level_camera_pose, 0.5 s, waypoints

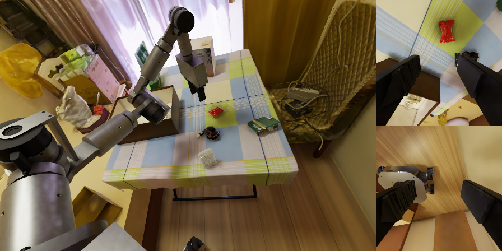R 479 597 -120, -17 95 -25, 86 2 -51, 72. L -81 445 550, -2 100 -3, 50 -2 -87, 59. Base. Head 35 55. Camera 596, -21 74 64, 96 27 0
R620649220483595475586502449072 L480611388498600497550498413059 B500500500 E500500

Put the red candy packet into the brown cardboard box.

L494627387499600500559500419058 B500500498 E499500
